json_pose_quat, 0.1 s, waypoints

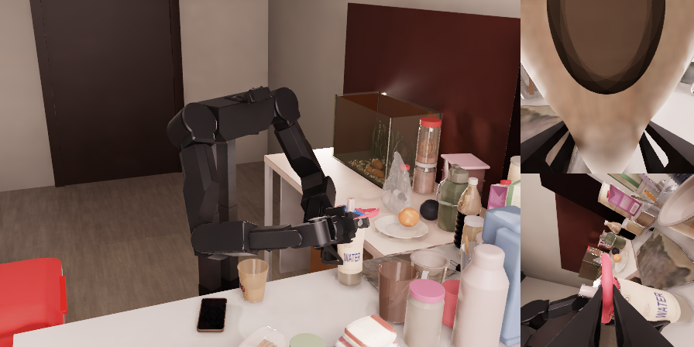R 618 -27 243, 6 99 -9, 40 -10 -91, 13. L 580 19 83, 94 -33 0, -33 -94 0, 76. Base. Camera 1376 -1250 896, -64 69 -34, 73 68 0
{"right": {"position": [0.618, -0.027, 0.243], "rotation": [0.656, -0.726, -0.131, -0.157], "gripper": 0.013}, "left": {"position": [0.580, 0.019, 0.083], "rotation": [0.118, 0.698, -0.119, 0.696], "gripper": 0.076}, "base": [0.000, 0.000, 0.000]}

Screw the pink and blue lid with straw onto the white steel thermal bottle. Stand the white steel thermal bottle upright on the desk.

{"right": {"position": [0.622, -0.030, 0.237], "rotation": [0.655, -0.727, -0.133, -0.159], "gripper": 0.000}, "left": {"position": [0.580, 0.019, 0.081], "rotation": [0.119, 0.700, -0.126, 0.692], "gripper": 0.072}}
